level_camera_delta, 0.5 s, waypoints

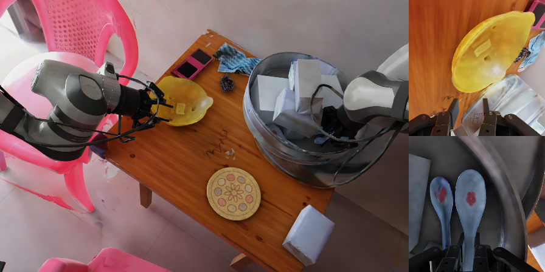R 458 714 429, -9 99 -4, 36 0 -93, 15. L 11 754 504, 78 59 22, 21 -58 79, 37. Camera 864, 14 86 50, 99 -16 0

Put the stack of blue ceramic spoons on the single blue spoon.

R500467500500500500515 L517545497500500500501
